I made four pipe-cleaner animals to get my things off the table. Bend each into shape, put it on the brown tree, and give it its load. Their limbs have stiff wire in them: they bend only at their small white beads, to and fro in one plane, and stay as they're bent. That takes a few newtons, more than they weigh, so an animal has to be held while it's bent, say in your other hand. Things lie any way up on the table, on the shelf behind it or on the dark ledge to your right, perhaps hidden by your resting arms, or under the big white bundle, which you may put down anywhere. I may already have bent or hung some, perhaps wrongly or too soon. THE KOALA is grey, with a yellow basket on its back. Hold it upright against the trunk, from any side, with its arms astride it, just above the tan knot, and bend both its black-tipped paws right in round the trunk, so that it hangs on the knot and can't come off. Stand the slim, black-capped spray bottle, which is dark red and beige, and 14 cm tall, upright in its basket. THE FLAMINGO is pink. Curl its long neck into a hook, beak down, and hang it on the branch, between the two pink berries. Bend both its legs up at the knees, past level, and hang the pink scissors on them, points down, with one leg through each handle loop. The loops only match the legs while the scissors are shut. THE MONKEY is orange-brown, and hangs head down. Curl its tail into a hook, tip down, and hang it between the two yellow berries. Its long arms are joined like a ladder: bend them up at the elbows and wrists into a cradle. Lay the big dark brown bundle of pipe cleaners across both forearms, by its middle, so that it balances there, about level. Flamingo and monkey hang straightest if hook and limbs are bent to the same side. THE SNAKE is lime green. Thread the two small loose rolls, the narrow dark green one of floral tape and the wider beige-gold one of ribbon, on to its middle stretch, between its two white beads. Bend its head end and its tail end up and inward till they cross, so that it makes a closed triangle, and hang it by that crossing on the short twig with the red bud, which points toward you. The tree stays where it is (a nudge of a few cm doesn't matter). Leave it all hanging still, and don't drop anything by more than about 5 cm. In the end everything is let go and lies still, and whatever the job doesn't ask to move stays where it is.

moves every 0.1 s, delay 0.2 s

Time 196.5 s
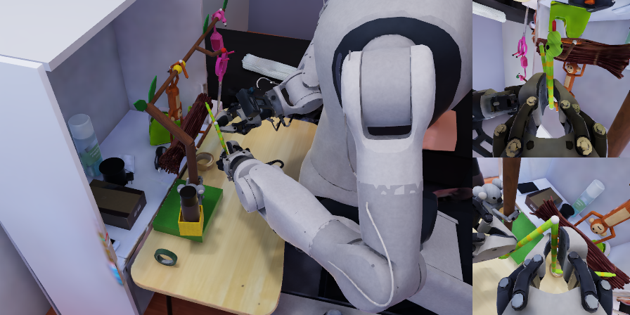C544 R486680466407527475465456583009e581641550 L492691457466538586411516458008e558650339

R498496501 L500504499
R498496501 L500504499
R498496501 L500503499
R499497500 L500502499
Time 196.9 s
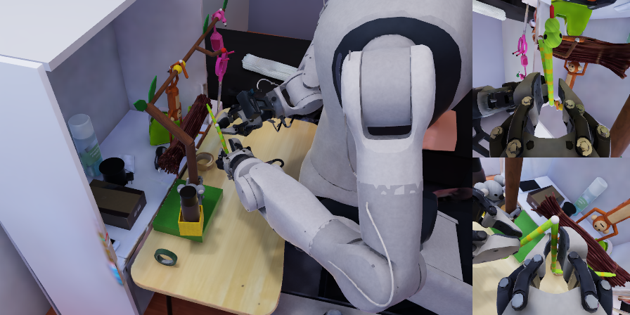C544 R487681466407528475464457583009e581641550 L492690457466537586411516458021e558649339

L504497489
L508492478
L510489471
L510488471
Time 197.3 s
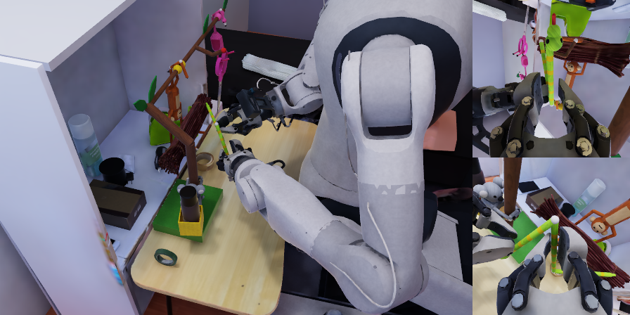C544 R487681466407527475465456583009e581641550 L493690455467538586411517458021e559648336

L510493468495501503540
L510498464491502506540
L510500463490502506540
L507499476494501504531
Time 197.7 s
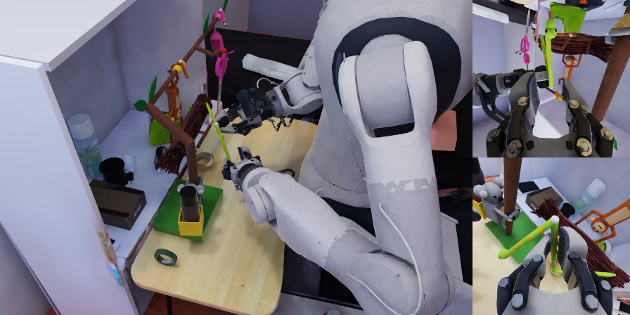C544 R487681466407527475465456583009e581641550 L497687443466541585410512458043e561639326

L504500476494503504520
L504501468491504505509
L503502461489504506500e499465479
L503500475493503504500e502477487
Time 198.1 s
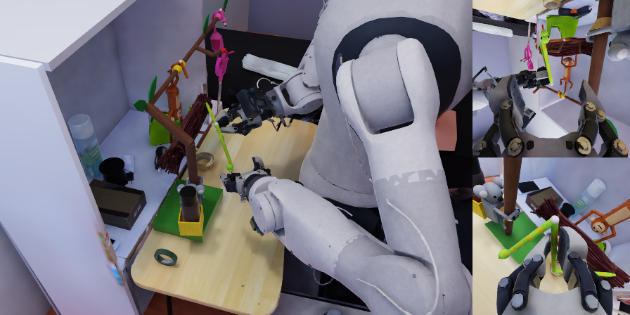C544 R487680466407527475465456583009e581641550 L500687431466548581408502461083e561629318

L497503476493504504500
L492505470491506504500
L488508464489506505500
L492506476493504503500
